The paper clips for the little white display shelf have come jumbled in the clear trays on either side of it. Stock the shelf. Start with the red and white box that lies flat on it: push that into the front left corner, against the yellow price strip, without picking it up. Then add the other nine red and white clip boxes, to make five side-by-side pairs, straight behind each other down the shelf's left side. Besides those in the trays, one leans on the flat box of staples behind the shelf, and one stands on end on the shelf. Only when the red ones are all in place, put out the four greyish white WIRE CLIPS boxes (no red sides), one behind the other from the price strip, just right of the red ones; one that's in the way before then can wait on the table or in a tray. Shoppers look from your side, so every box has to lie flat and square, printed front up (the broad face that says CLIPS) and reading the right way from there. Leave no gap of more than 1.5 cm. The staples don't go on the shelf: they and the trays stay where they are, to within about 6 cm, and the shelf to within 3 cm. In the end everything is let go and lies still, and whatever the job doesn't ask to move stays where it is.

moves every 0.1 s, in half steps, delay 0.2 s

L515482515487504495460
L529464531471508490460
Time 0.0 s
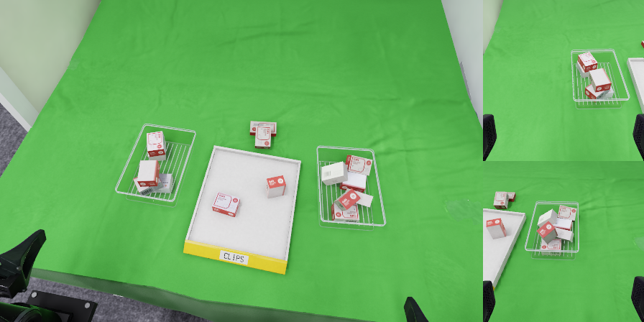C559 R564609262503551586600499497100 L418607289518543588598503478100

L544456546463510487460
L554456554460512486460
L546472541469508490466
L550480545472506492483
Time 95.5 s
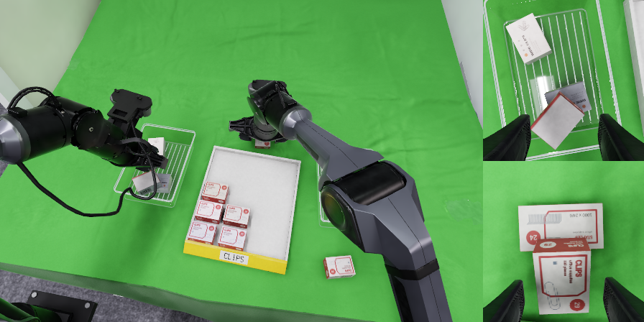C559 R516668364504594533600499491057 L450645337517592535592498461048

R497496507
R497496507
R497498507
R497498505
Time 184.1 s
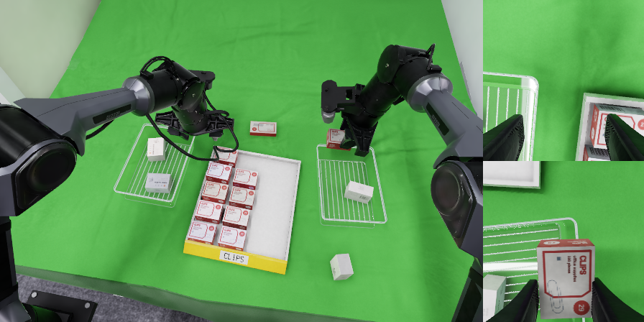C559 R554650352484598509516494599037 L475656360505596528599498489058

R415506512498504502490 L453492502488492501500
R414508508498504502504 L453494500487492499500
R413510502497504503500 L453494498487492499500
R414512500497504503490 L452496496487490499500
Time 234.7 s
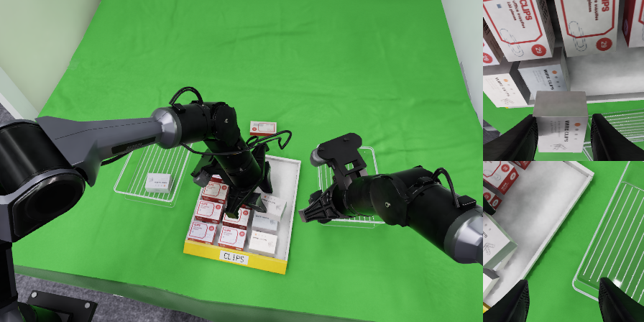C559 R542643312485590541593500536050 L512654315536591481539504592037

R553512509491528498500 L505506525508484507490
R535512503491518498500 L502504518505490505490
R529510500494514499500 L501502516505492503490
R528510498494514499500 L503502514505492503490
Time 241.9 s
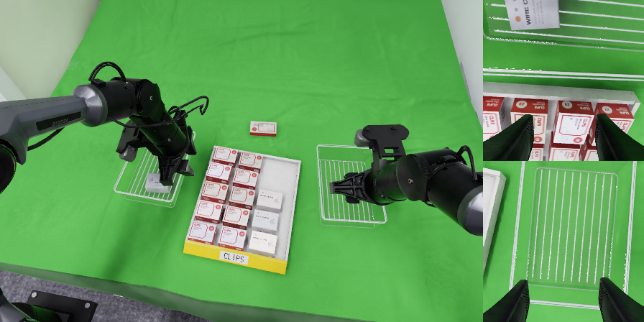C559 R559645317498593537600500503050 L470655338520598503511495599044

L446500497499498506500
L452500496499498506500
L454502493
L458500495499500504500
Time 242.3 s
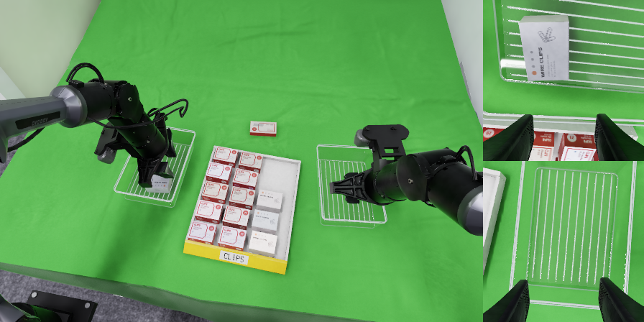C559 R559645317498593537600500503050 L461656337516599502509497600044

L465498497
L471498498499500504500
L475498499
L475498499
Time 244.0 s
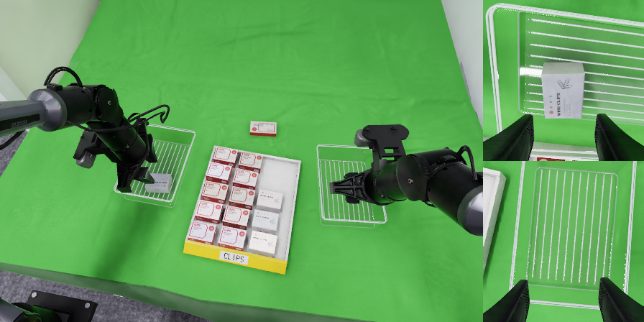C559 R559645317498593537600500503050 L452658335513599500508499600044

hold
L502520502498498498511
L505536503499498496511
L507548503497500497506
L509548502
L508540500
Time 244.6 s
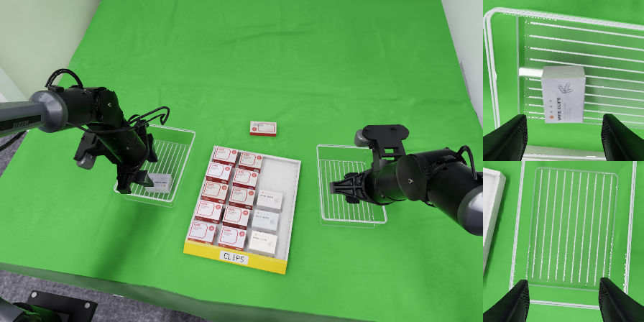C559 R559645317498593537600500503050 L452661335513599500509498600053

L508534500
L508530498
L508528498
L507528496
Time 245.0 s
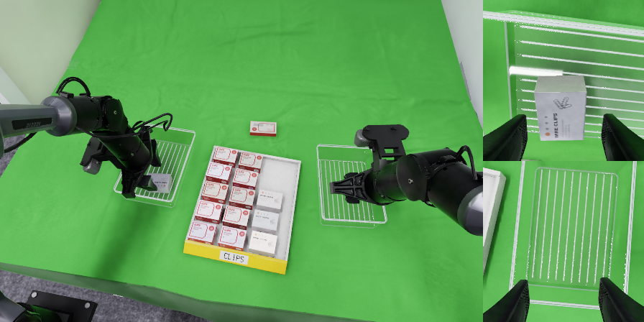C559 R559645317498593537600500503050 L452665336514599500509499600053

L507528496
L507526496
L507520496
L507514494
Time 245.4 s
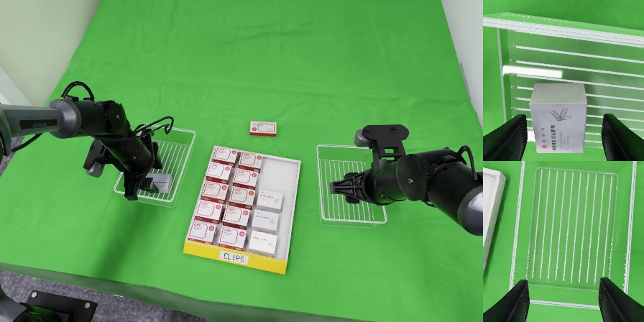C559 R559645317498593537600500503050 L452668336514599500509499600053

L507510494
L507510494
L507510494
L507510494
L507508496
L503504497
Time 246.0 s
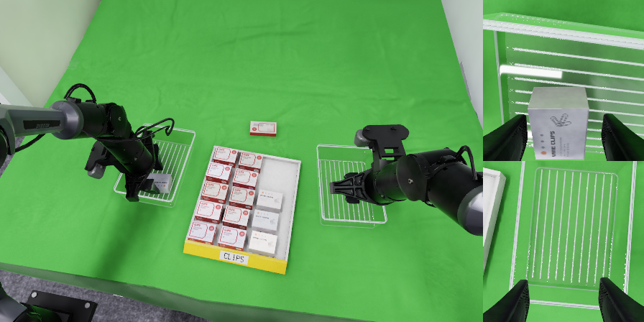C559 R559645317498593537600500503050 L452669336514599500508499600053

hold
hold
hold
L500500500500498498475
L500500500500500498475
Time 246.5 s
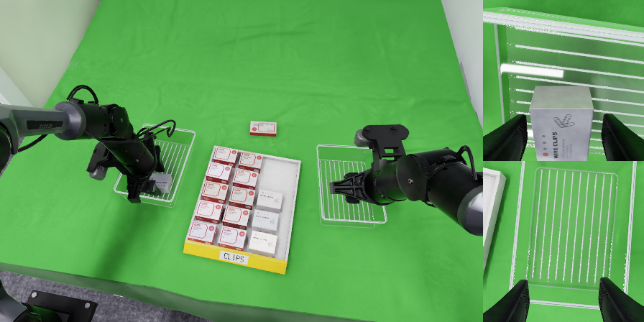C559 R559645317498593537600500503050 L453670335514599499508500600053

L500500500500500500486
L498500500500500500492
L498500500500498500492
L498500500500500500492
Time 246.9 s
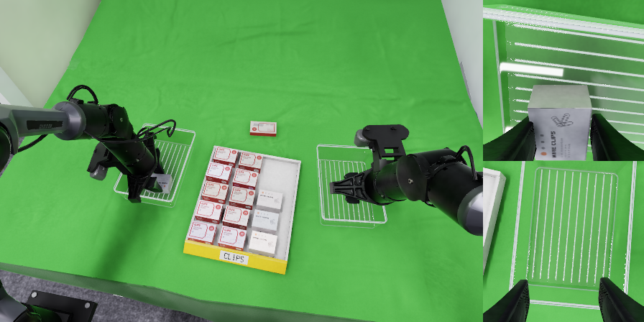C559 R559645317498593537600500503050 L453670335515599499508500600037

L498478500
L498452500
L500432502
L501416504
L499414506
L499414506
L497440476502502502490
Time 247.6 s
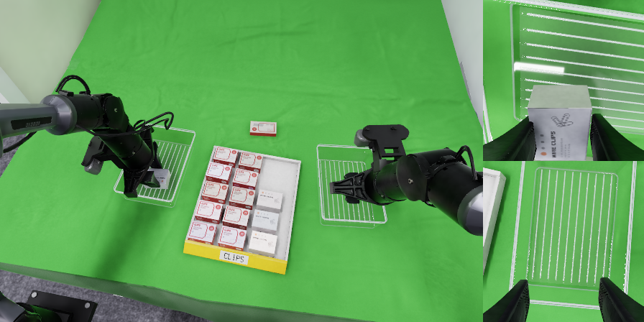C559 R559645317498593537600500503050 L454660335516599499508500600037

L495466446502504502490
L495486429502506500490
L494496422502508500490
L494498424504508499490
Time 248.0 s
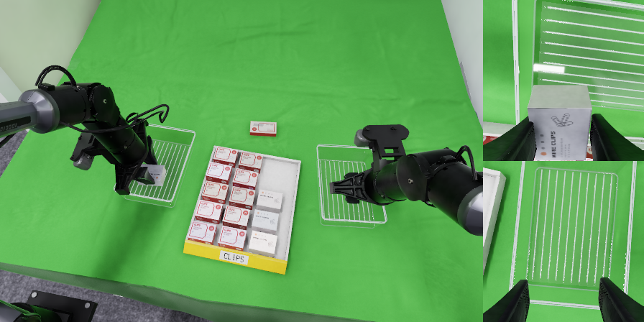C559 R559645317498593537600500503050 L452654328515599497510502599037

L496498433504508499490
L494500432504508499490
L493502436505506497490
L494502442505506497490
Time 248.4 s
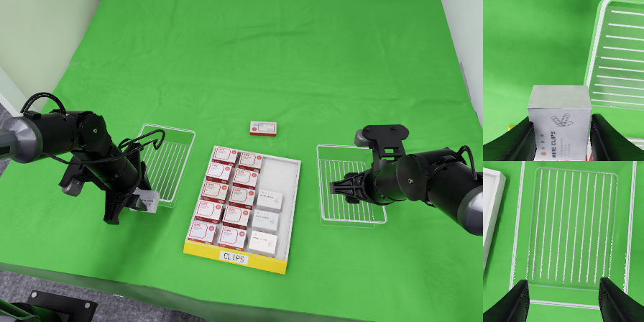C559 R559645317498593537600500503050 L450655315513599496514502599037

L495502456503506497490
L498508472504504499490
L500512482
L501514487
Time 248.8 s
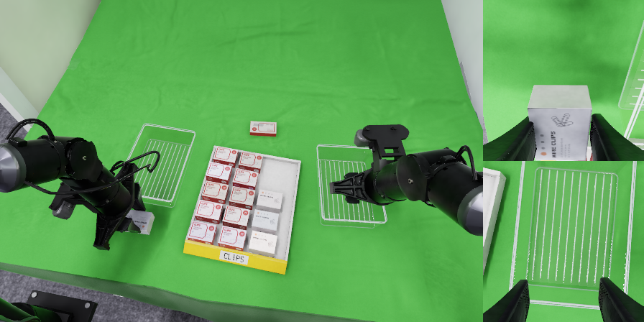C559 R559645317498593537600500503050 L449657306514599496516502599037

L502512491
L503510495503502497490
L503510495
L503510493
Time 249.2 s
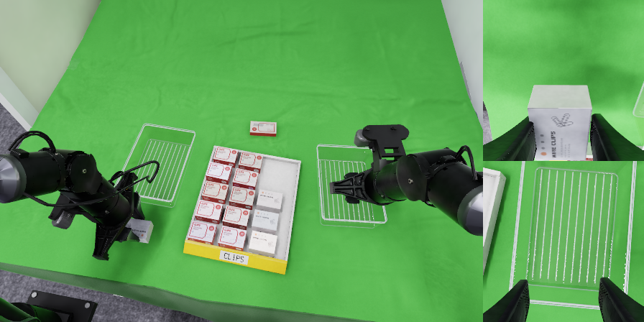C559 R559645317498593537600500503050 L448660303513599497516501599037

L500512492
L501510494
L503506497
L504502499
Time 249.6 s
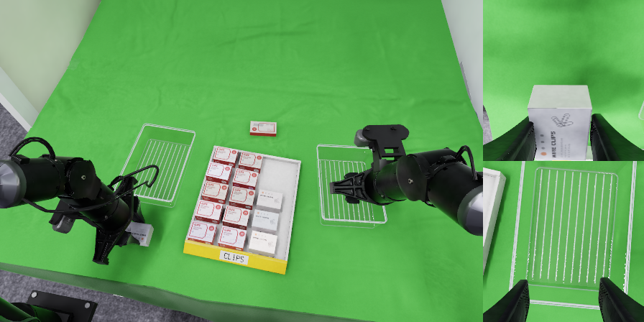C559 R559645317498593537600500503050 L448661302514599498517500599037

hold
hold
hold
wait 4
L502512500
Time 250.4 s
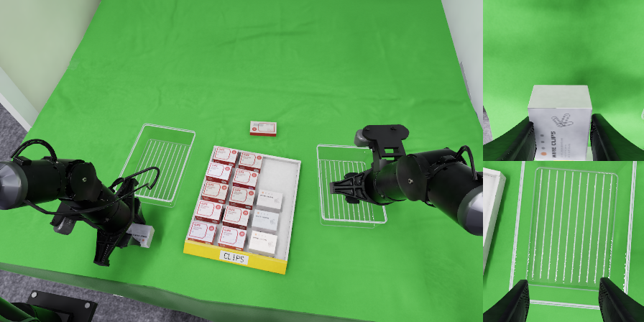C559 R559645317498593537600500503050 L448662302514599498517500598037

L504524499
L502530500
L500528500
L500524500
L500514500
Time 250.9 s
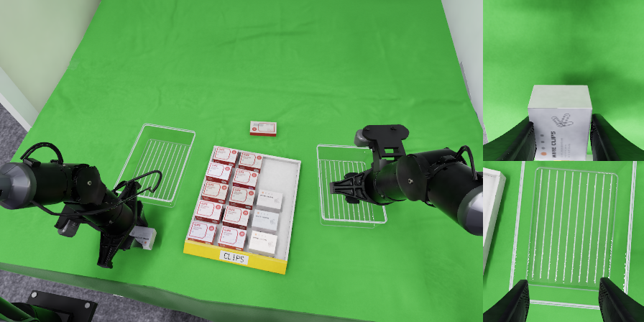C559 R559645317498593537600500503050 L448666302514599497517500598037

L500514500
L500514500
L500518498
L500518498
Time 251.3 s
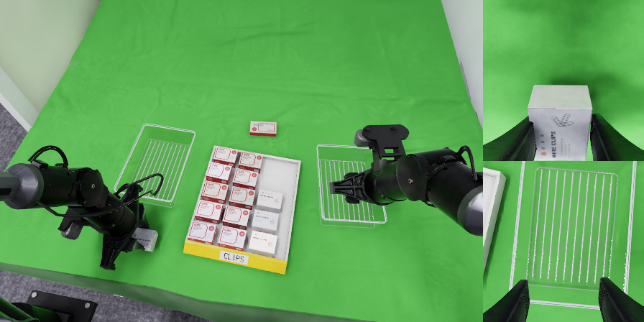C559 R559645317498593537600500503050 L448669302515599498517500598037

L500512500
L500506500
hold
hold
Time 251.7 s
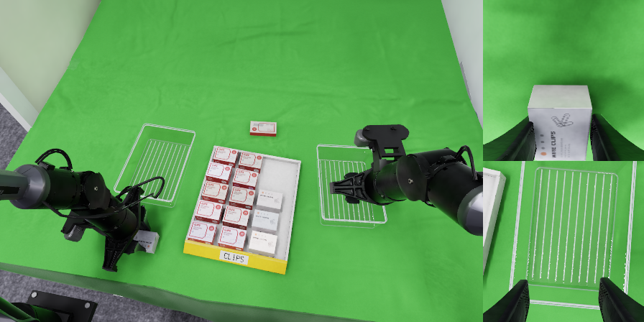C559 R559645317498593537600500503050 L449671302515599498517500598037

hold
L498500498500502500514
L498500498500502500513
L498500498500500500509
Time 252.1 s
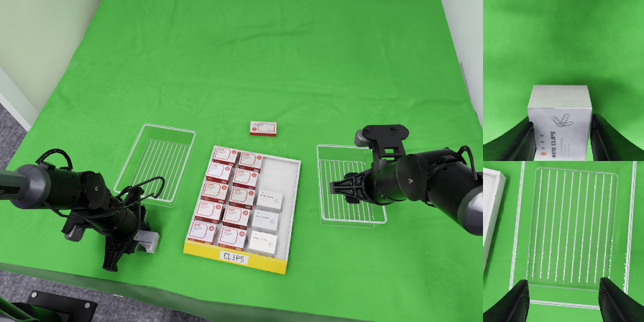C559 R559645317498593537600500503050 L449671302515599498517500598038

hold
hold
hold
L498478502
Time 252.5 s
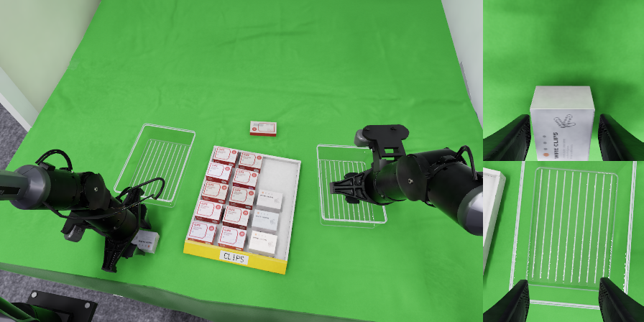C559 R559645317498593537600500503050 L448671301515599498518500598048

L497456503
L495438503
L495430503
L502450508491512506500
L508472510484524510500
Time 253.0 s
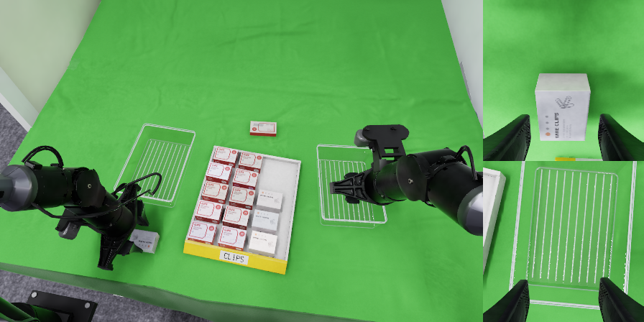C559 R559645317498593537600500503050 L448664301515599498517499598048

L509488514478532513500
L507496513477534515500
L504498507482526512500
L502498508482526512500
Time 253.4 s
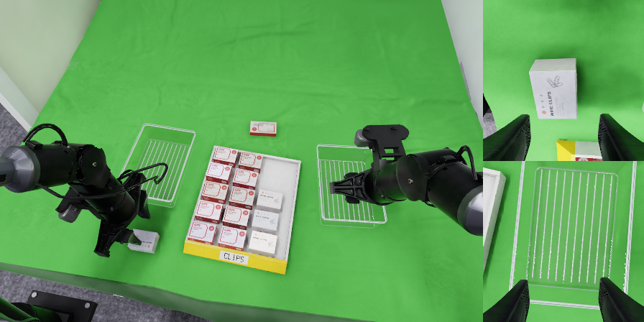C559 R559645317498593537600500503050 L450660304509599487529510595048

L502498508480528512500
L500498508484524512500
L498498509483526514500
L496498511481528514500
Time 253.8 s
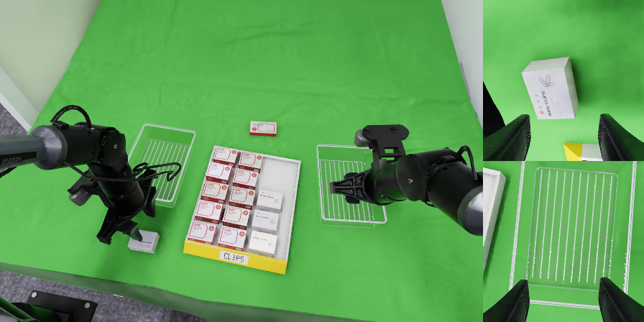C559 R559645317498593537600500503050 L450661306502597477540521589048

L498498509482524512500
L497496505489560494500
L496496499493598475500
L496496499494628460500
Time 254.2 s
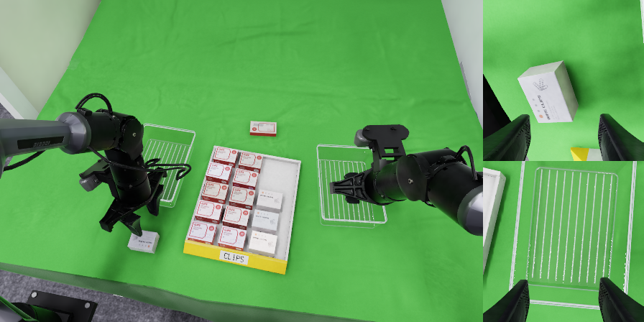C559 R559645317498593537600500503050 L450661307494595469551530581048

L496496501492638455500
L498496500492640453500
L498496500492640453500
L497496503495596468500
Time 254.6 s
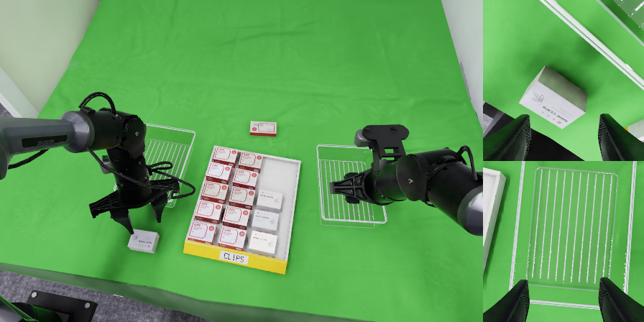C559 R559645317498593537600500503050 L449661307496595469593515533048

L497496503499552484500
L497496503499518496500
L497496503
L497496503
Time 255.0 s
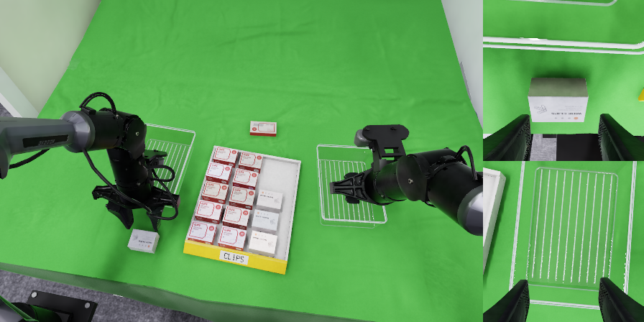C559 R559645317498593537600500503050 L449661307498595469599497484048

L497496503
L497496505
L498498502
hold
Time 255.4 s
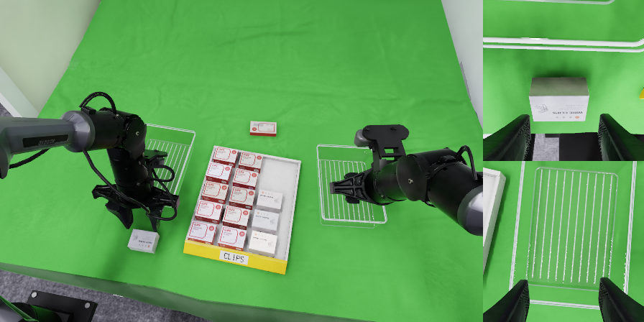C559 R559645317498593537600500503050 L448661307497595469598497483048

hold
hold
L499516494500498500520
L498528488500498500520
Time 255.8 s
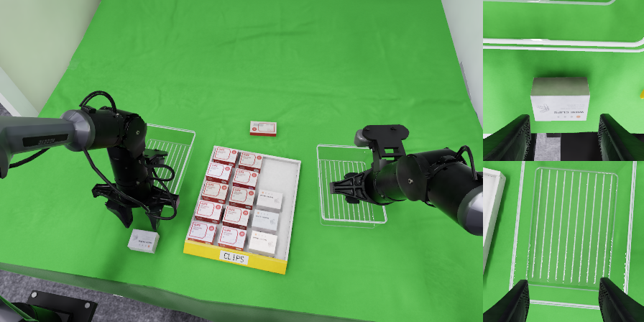C559 R559645317498593537600500503050 L448660308497595469598498482048

L497534484500498500510
L497530486
L499526488
L502524489
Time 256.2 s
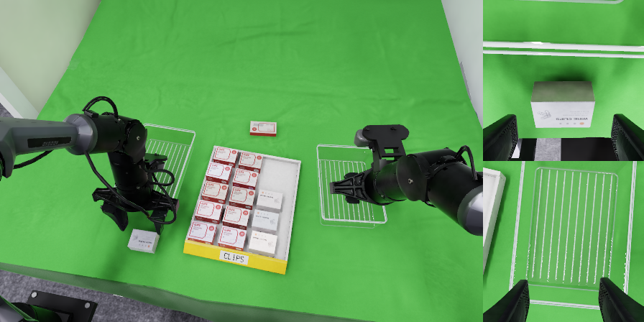C559 R559645317498593537600500503050 L447664306496595468598498483067

L504524489
L504522489
L503522487
L503522487
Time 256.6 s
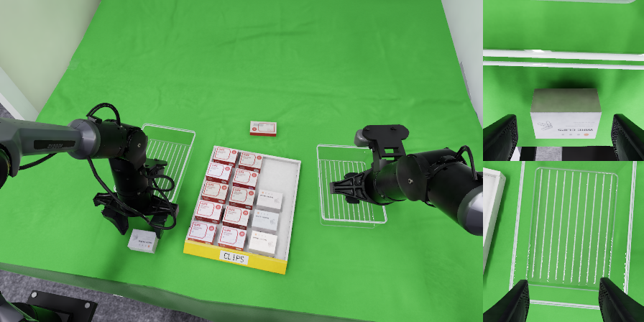C559 R559645317498593537600500503050 L447667306496595469598499482067

L504516489
L504510491
L505506493
L505504493
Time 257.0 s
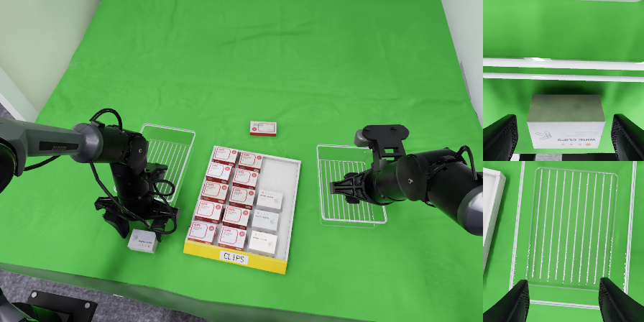C559 R559645317498593537600500503050 L447669305496595469598498482067

L505504493
L505504493
L503504495
L502502498
hold
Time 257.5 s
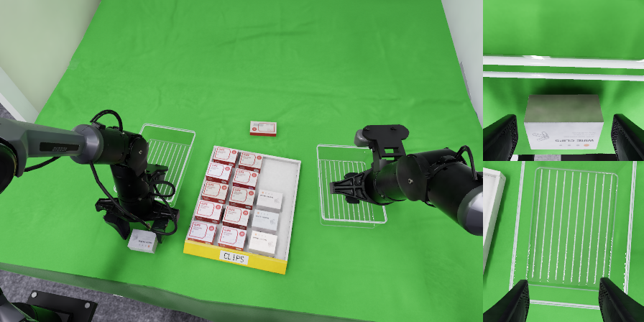C559 R559645317498593537600500503050 L447670304496595469598498483067

hold
hold
L500500500500500500475
L500500500500500500475
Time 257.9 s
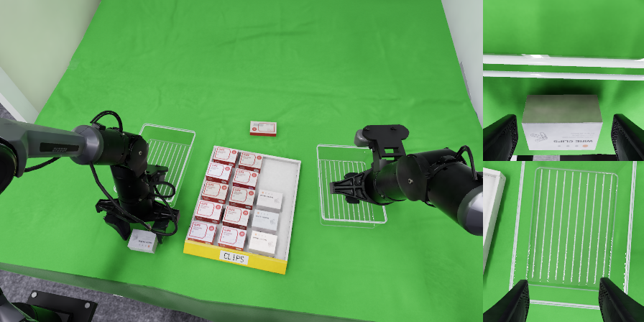C559 R559645317498593537600500503050 L447670304497595469599498483067

L500500500500500500486
L500500500500500500492
L500500500500500500492
L500500500500500500492
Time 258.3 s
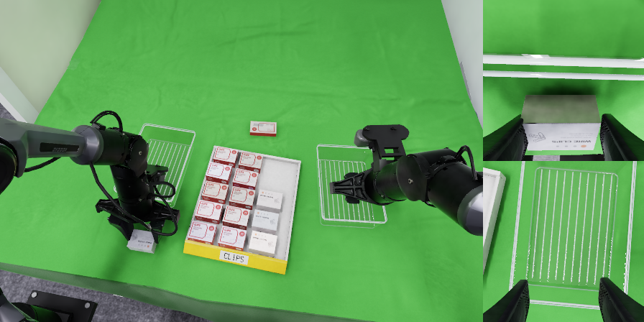C559 R559645317498593537600500503050 L447670304497595469599498483051

L500478500
L500456500
L500436500
L500424502
L501422504
L499422504
L497444505501544485490
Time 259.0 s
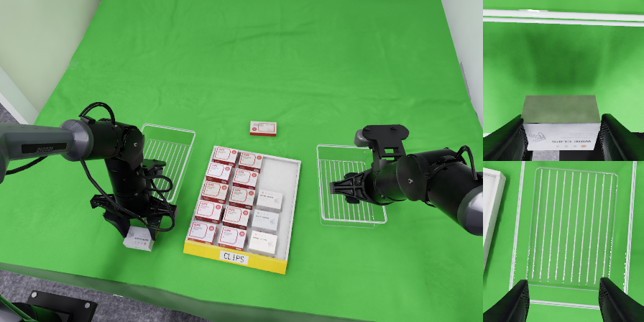C559 R559645317498593537600500503050 L448662303498595468598497483051

L497466505500588469490
L497482505497624458490
L497488507496636452490
L499488506496638450490
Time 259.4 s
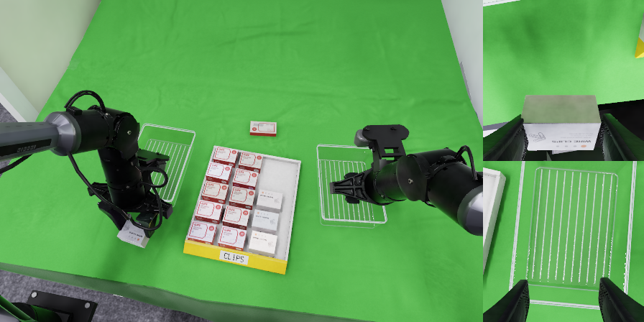C559 R559645317498593537600500503050 L447655303498594467585484450051

L499488506496638450490
L497490507496638452490
L497490507496638452490
L497492505496638452490
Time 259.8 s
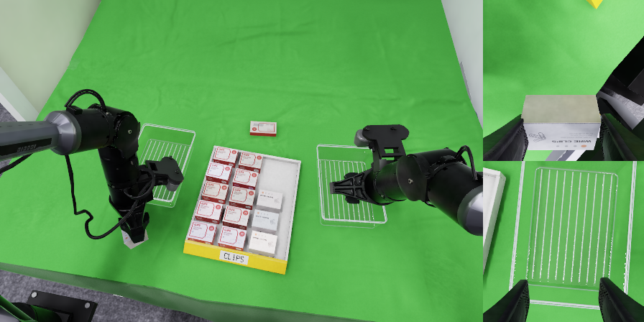C559 R559645317498593537600500503050 L448655305500593464530466411051

L499492504496638450490
L514484530507604466490
L532474555520568477490
L532474555520532490490
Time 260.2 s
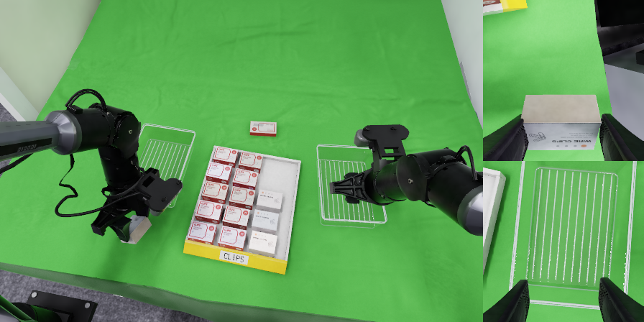C559 R559645317498593537600500503050 L449655306498592462445467423051

L539474557523524493490
L546476562525524493490
L540480555521522493490
L545478556523522493490
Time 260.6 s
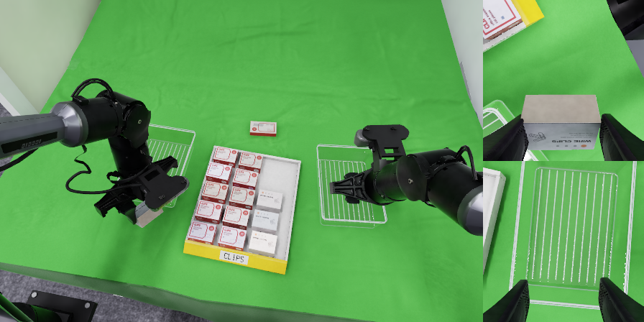C559 R559645317498593537600500503050 L456651314498596474430480431051

L549476559523526495490
L543478550522522495490
L550476551522524495490
L556476553523526495490
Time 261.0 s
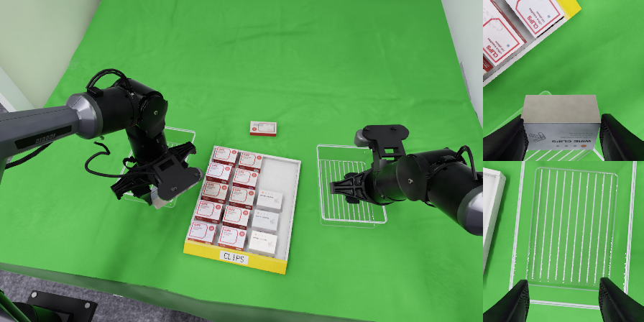C559 R559645317498593537600500503050 L464648323499599485421490439051

L551478546522522495490
L557476545524524497490
L563476548524526497490
L554478542520522498490
